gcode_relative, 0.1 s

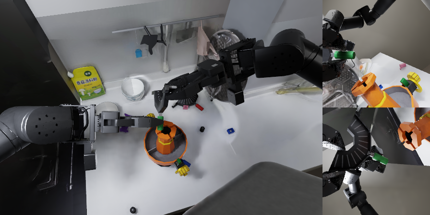R 438 -16 378, -13 97 -20, -86 -1 50, 43. L 402 18 301, -13 -96 -23, 61 11 -79, 17. Camera 143 81 766, 54 -15 -83, -26 -97 0

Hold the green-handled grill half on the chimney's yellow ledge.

T1 G91 G1 X0.0 Y0.0 Z0.0 A0.0 B0.0 C0.0 S0.0
T2 G91 G1 X0.0 Y0.0 Z0.0 A0.0 B0.0 C0.0 S0.0
